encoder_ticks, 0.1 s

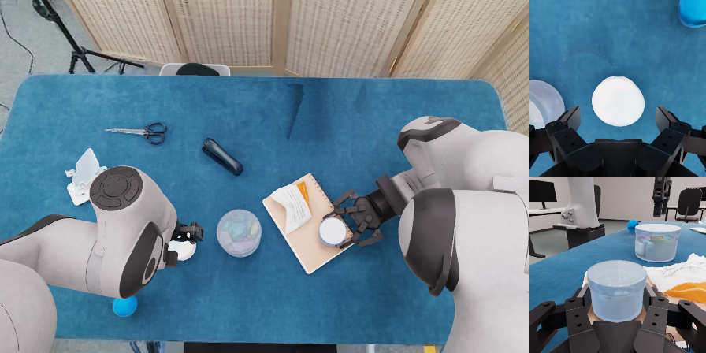R joints -4 51 -15 -106 51 78 146, 411 -193 33, -45 87 -21, 89 46 0, 54. L joints 5 -2 -17 -159 -2 157 124, 379 169 89, 0 0 -100, -1 100 0, 85. Camera 212 -27 884, 37 0 -93, 1 -100 1
2003,2627,1882,837,2633,2938,3709,54,2099,2025,1856,244,2025,3829,3459,85

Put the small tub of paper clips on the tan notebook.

2000,2625,1876,845,2630,2927,3712,85,2106,2095,1863,248,2083,3892,3417,85
